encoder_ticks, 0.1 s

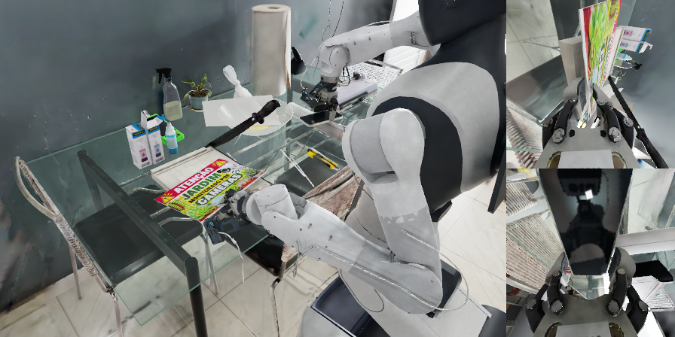R joints -147 56 129 -85 12 -37 63, 468 -253 99, 0 1 -100, 96 -27 0, 77. L joints 125 -88 -115 -133 -12 42 -22, 360 360 68, 87 -3 -49, 49 8 87, 10. Camera -252 825 727, 60 -56 -57, -69 -73 0
373,2688,3517,1085,2189,1623,2761,77,3468,1049,735,534,1910,2522,1799,10

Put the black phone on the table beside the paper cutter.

352,2733,3543,1103,2181,1597,2746,36,3435,1076,735,534,1906,2621,1804,16
